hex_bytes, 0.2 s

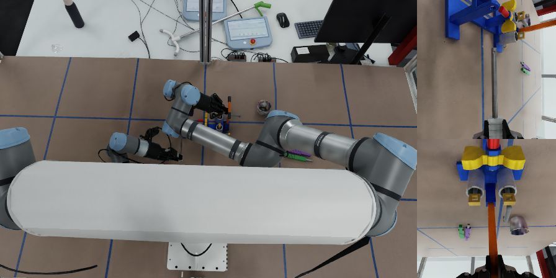R 103 1315 714, 82 57 -3, 4 -1 100, 14. L -123 1397 505, 81 58 -3, 58 -82 -2, 22. Camera 1505, 1 92 40, 100 -1 0

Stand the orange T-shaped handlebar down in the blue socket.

7F37FD7FA800800800FED800800800800800800FF4
